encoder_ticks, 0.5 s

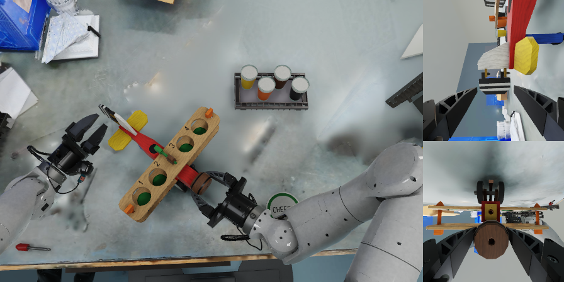R joints 8 -57 -67 -131 -119 39 53, 327 21 135, 62 74 -26, -77 64 0, 58. L joints 21 -19 26 -78 22 -22 52, 510 298 143, 77 -64 0, 0 1 -100, 82. Camera 120 6 1026, 34 -2 -94, -5 -100 0
2141,1402,1282,557,700,2493,2652,58,2288,1831,2341,1159,2304,1803,2638,82

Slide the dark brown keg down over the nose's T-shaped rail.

2131,1409,1296,563,704,2484,2644,17,2288,1831,2341,1159,2304,1803,2638,83
